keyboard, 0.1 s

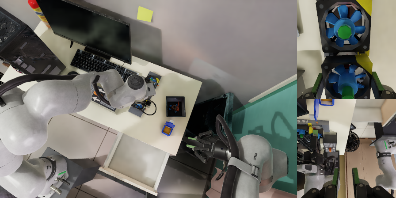R 190 861 58, -76 61 24, -31 0 -95, 21. L -48 1083 300, 0 100 2, 89 1 -45, 72. Camera 1147, 1 96 29, 100 -1 0

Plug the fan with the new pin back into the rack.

L> x40
